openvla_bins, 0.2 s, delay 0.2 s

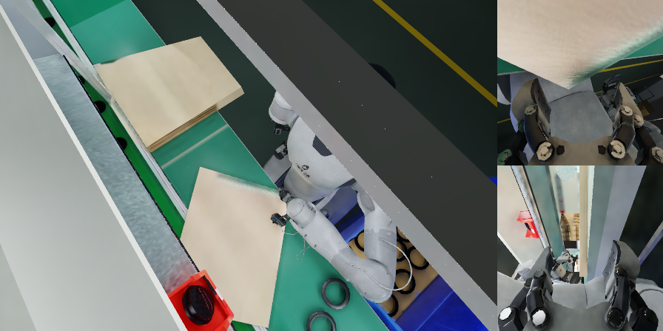R 142 -58 1298, -79 58 -20, 0 32 95, 71. L 175 142 1212, -12 -17 98, -76 -62 -20, 92. Camera 1239, 0 -30 -95

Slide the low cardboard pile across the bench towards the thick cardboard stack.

128 128 128 128 128 128 141 127 126 129 127 128 128 181
